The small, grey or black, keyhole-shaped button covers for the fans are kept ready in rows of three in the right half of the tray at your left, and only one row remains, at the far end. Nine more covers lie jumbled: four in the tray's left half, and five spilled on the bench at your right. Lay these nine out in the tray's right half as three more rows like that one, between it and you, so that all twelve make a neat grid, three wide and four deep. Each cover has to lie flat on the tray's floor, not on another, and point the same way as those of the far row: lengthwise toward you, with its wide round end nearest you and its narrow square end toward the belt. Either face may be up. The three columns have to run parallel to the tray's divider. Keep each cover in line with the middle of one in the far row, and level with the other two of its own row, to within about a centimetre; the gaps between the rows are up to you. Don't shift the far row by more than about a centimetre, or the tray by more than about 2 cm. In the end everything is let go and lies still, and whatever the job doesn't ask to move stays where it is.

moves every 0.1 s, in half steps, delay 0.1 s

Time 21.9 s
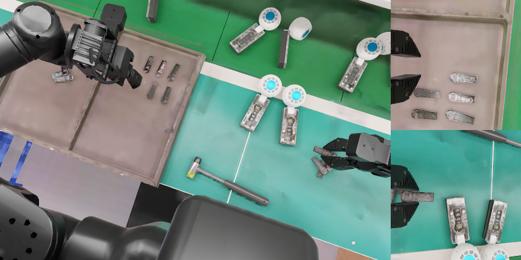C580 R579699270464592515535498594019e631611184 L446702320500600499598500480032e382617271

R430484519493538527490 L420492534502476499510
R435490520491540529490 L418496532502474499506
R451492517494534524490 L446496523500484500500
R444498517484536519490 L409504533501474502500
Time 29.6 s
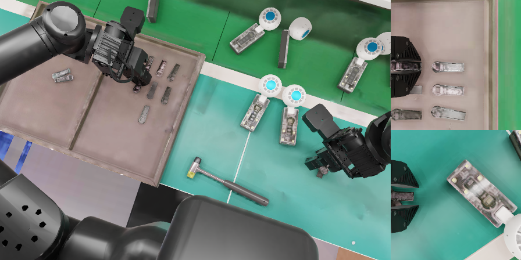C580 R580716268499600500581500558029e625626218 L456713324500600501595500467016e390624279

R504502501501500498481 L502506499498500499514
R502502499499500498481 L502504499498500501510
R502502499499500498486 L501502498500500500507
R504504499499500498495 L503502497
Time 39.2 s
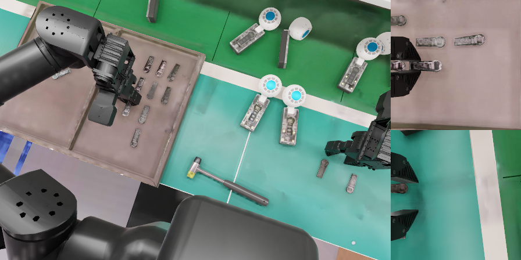C580 R594710269500600501590500457044e630620200 L450708307500600500405500532015e388632274

R502488493 L500514500
R507476488 L502528499
R525474462500494500500 L503528497
R539476438500490500500 L503524497
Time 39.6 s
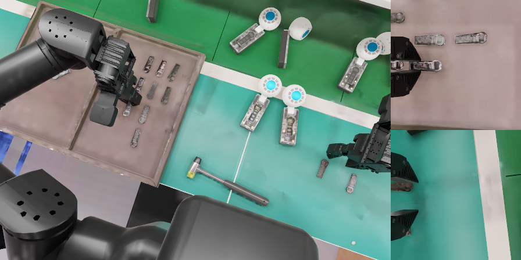C580 R595708266499600500591501458044e630618197 L450711308500600501405500532015e388633274

R549496427 L501518498
R545514428 L501512498
R531524444 L501506498498502501514
R517524464 L501502498500502500510
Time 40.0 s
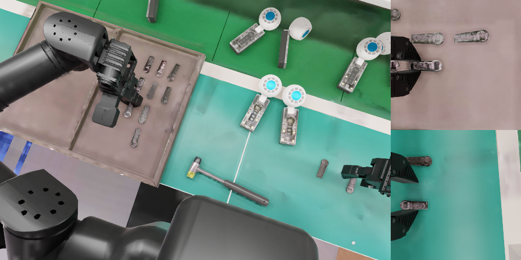C580 R603708253500600501592501461044e631612184 L450714308500600500405500532016e389634274

R506514484 L498478501500500500507
R502504493 L492456502
L462442521502470499500
L434438532502440499500
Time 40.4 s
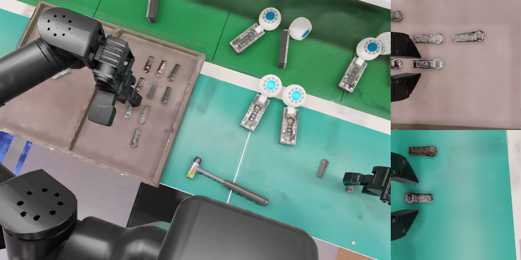C580 R605710249500600500592500461044e630611182 L448709308500600499404500528024e387631273

L415452537502412499511
L414472533500394500511
L413488530499390502516
L420496528499392502512
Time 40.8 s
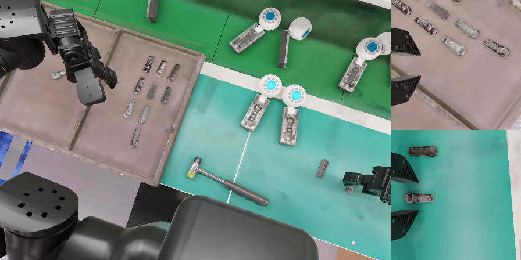C580 R605710249500600500592500461044e630611182 L431700316501600500408501461034e377616263

L421502523499392502508
L423506523498390501500
L419512524498390501500e497466488
L416518527499392502500e502480499
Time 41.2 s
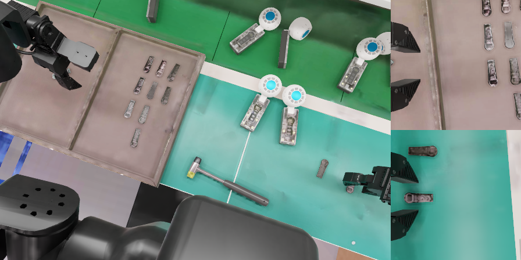C580 R605710249500600500592500461044e630611182 L415700323501600500467501406044e374607256

L414526527499402502500
L418532528500414500500
L442532522500448500500
L460530515498478501500
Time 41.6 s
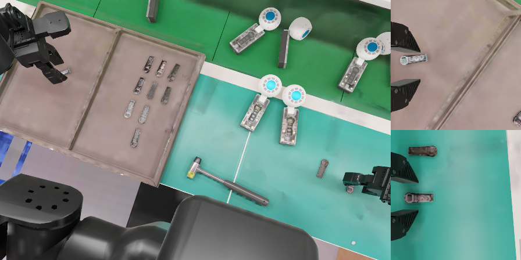C580 R605710249500600500592500461044e630611182 L398705328500600501532501405044e374606257

L485518506498492499500
L496508499
L503502497
L503502497
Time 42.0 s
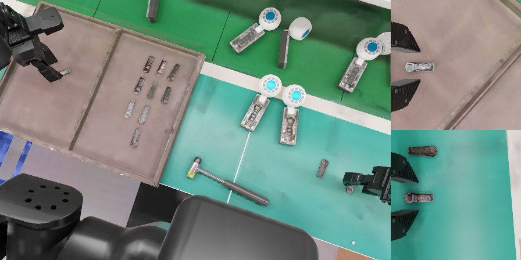C580 R605710249500600500592500461044e630611182 L394708330500600500538500408044e375609258

L503502497
L503502497
L504502499
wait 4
R502514501500500500486
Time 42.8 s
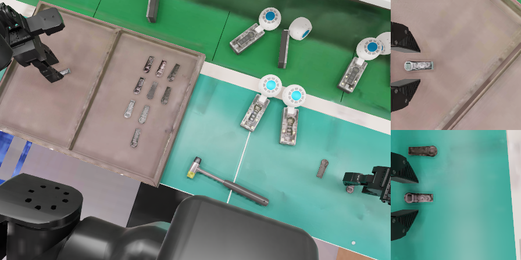C580 R605710249500600500592500461044e630611182 L395708330500600500538500408044e375609258

R505530503500500500486
R502532499500500500489
R499526498
R498518499
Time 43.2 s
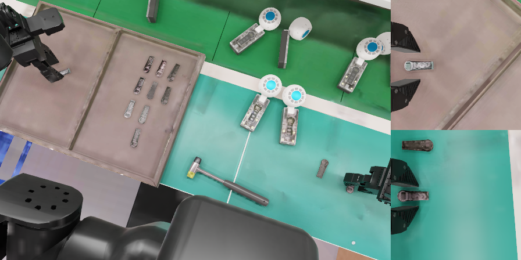C580 R606715250500600500592500461032e630612183 L395708330500600500538500408044e375609258

R498512499
R498506501500500500479
R498502501500500500479
R502502499498500501484
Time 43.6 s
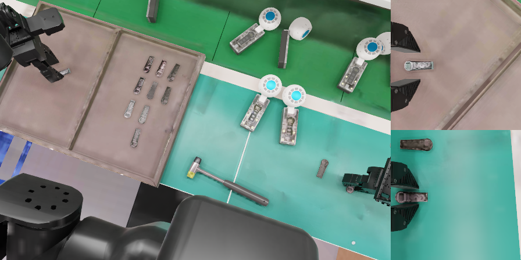C580 R605717250500600501592500461022e630612183 L395708330500600500538500408044e375609258

R503504497498500501492
R503504497500500500492
R503504497499500498492
R501482498
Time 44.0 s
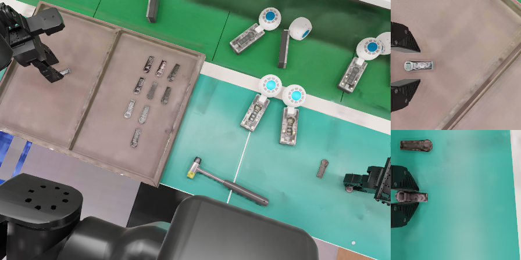C580 R605717250500600501592501462018e631612183 L395708330500600500538500408044e375609258

R498462499
R469430515503500503490
R447410527505500505490
R408420541510500514490
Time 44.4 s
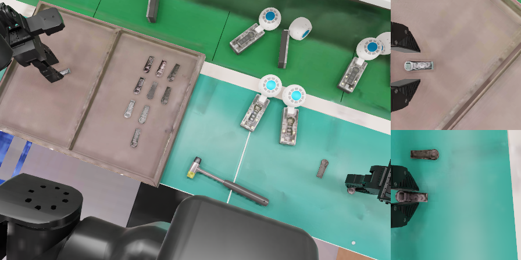C580 R601707250499600499592501461018e631611183 L395708330500600500538500408044e375609258

R379436549511500520490
R360462550515490525490
R354482551517482526490
R356492549515488527490
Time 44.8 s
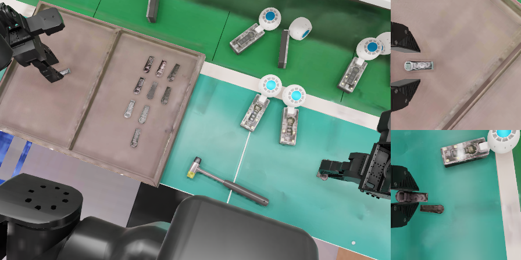C580 R577697259484598508592518464018e631614189 L395708330500600500538500408044e375609258

R353496548512494530490
R352500544509496527490e481578567
R352500542508496523490e470594574
R344498542505498517490
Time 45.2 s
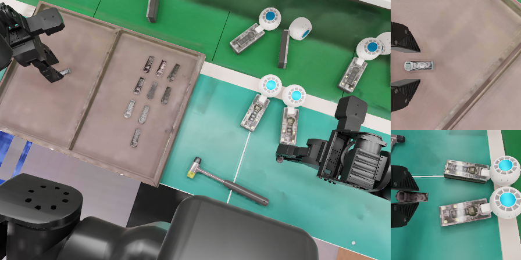C580 R548696270467593516588537470018e628625203 L395708330500600500538500408044e375609258

R348498543503498510490
R344494542500496506490
R346496543498498501490
R345496546498498499490e372562623
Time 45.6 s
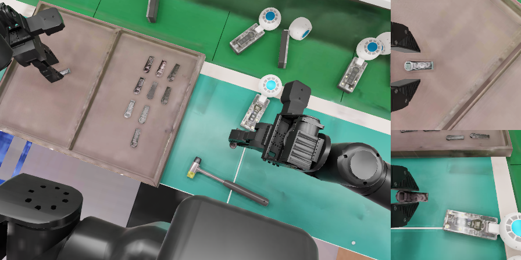C580 R518697280462591516586541470018e613643225 L395708330500600500538500408044e375609258

R346496543497496497490e363540613
R348506545497498495490
R351516546497498495490
R372530539495498495490
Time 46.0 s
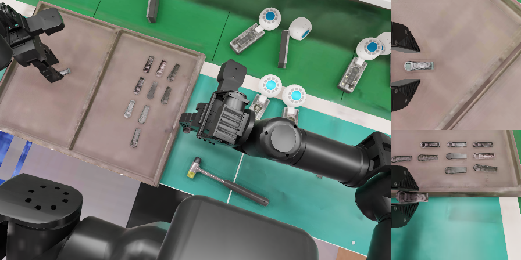C580 R488698289465593514588537470018e587650246 L395708330500600500538500408044e375609258

R393538533e396474553
R430534523499498496490e436472538
R462528514
R484514509
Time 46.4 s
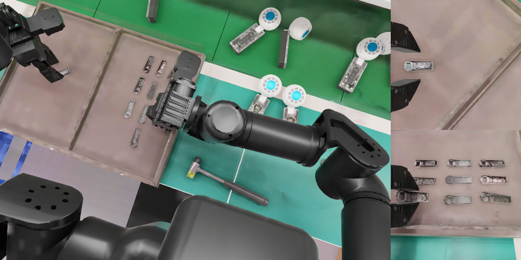C580 R469705295468594511589534470018e568648256 L395708330500600500538500408044e375609258

R494504502
hold
R496498501
R496498501
hold
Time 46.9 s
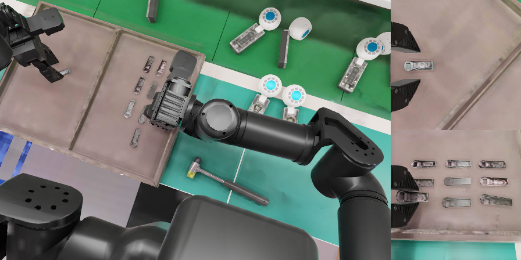C580 R467706296468594511589534470018e566648256 L395708330500600500538500408044e375609258

hold
hold
R498514499 L499516498500498500486
R498528499 L498530499500498500486
R499532496 L499534496498498501490
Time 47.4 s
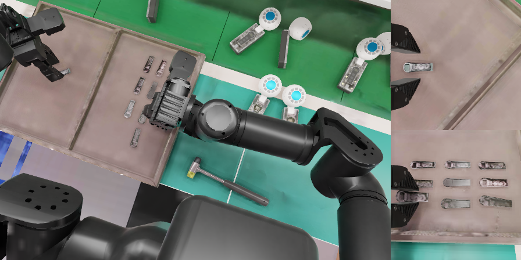C580 R467708296468594512589534470018e566648256 L395710330500600500539500408037e375610258

R499526496 L501528496
R499516498e503490505 L499518496
R499510498e504486507 L497512497
R504504501500500500514 L499506498500500500478
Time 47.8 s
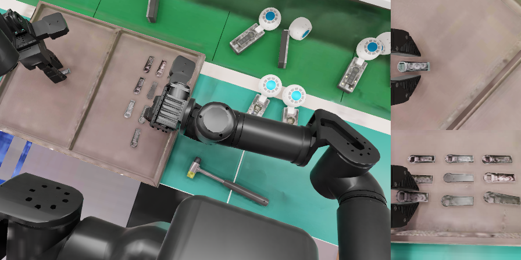C580 R466712295467594511589534470018e565648256 L395714330500600500539500408031e375612259

R502502499500500500509 L499504498500500500478
R502502501500500500506 L499502496500500500485
L501504496500500500493
L501504496500500500493
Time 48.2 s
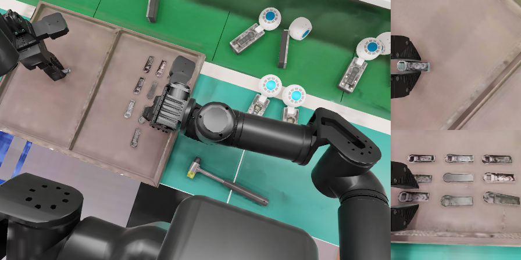C580 R466712295467594511589535470026e566647257 L395715330500600501540501408017e375612259

L501504496498500501493
L501502496
R506478498 L504484493
R510456497 L506466492
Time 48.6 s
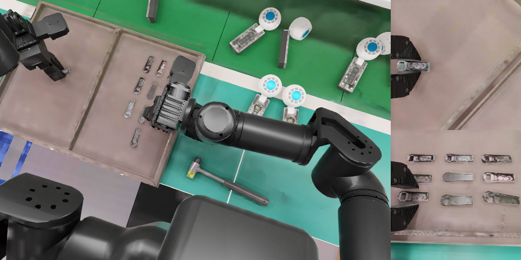C580 R467712295468594511589534470026e567647257 L395714330500600500539500408017e375611259

R543432491 L529442476501490498490
R579422479503502503500 L553426459503480495490
R621440472503502505500 L578438436503468495490
R640460460503500505500e648476442 L593456421503456495490
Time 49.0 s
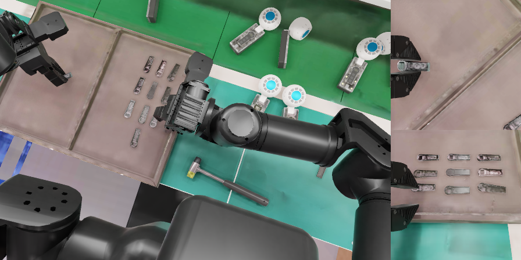C580 R479700292467593512589535470026e579644254 L403705321502600499551498414017e374605255

R656482458503502503511e652472418 L599474413499450498490
R656492458505500503511 L599482413500444500490
R658500456500502494515 L613494397499436502490
R657500454496502485510 L624502376496428507490e498466484
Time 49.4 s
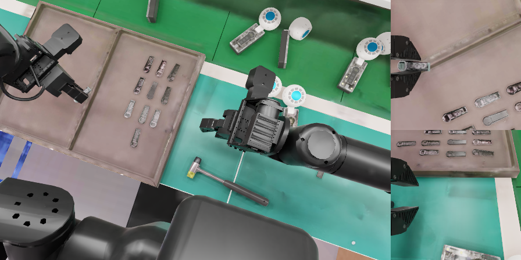C580 R510696283465593514588538471036e608638238 L419702308506600501573497432017e373604253

R654498457492500479507 L619514366494428510490e501468489
R658496462491502475500 L606526362490430515490e502482499
R656496462491508475500 L567532380488448516490e502498508
R653498461491512473500 L538534409489474511490
